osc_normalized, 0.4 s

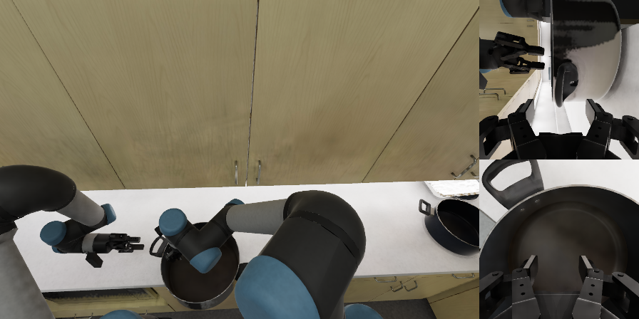R 277 197 182, 9 3 -100, 68 -73 3, 50. L 325 395 142, 1 -100 -8, 0 8 -100, 63. Camera -61 19 1074, 67 -3 -75, -2 -100 2

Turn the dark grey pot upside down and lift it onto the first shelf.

[0.102, -0.095, -0.009, -0.025, 0.015, 0.053, -0.17, 0.000, 0.000, 0.000, 0.000, 0.000, 0.000, -0.49]
